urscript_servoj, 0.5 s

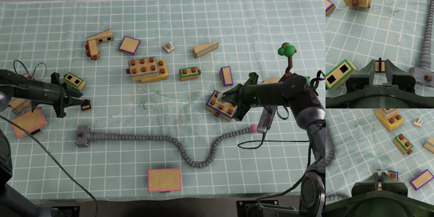R joints -7 88 -55 47 54 82, 330 -211 128, 32 53 -78, 89 -45 7, 5. L joints 14 109 -68 -47 65 -65, 367 244 70, 16 -63 -76, -97 -24 0, 19. Camera 3 -12 856, 38 -1 -93, -3 -100 0
servoj([-0.1221, 1.5435, -0.9521, 0.8137, 0.9385, 1.4232]) # right
rq_move(241) # right
servoj([0.2416, 1.8990, -1.1857, -0.8191, 1.1267, -1.1258]) # left
rq_move(206) # left

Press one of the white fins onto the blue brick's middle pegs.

servoj([-0.1663, 1.5860, -0.8648, 0.9238, 0.8645, 1.3664]) # right
rq_move(255) # right
